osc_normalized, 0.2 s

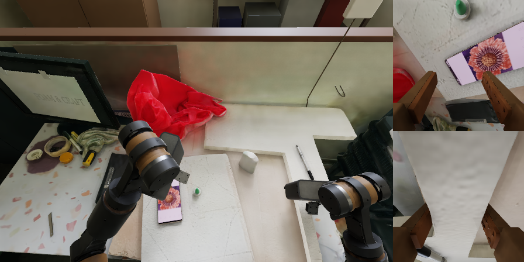R 481 -316 39, 28 -2 -96, 7 100 0, 36. L 495 83 140, 18 -6 -98, -92 34 -19, 42. Base. Camera 271 -1 646, 61 3 -79, 1 -100 -3

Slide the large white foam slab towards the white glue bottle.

[-0.010, 0.035, 0.002, 0.000, 0.000, 0.000, 0.15, 0.000, 0.000, 0.000, 0.000, 0.000, 0.000, -0.17, 0.000, 0.000, 0.000]
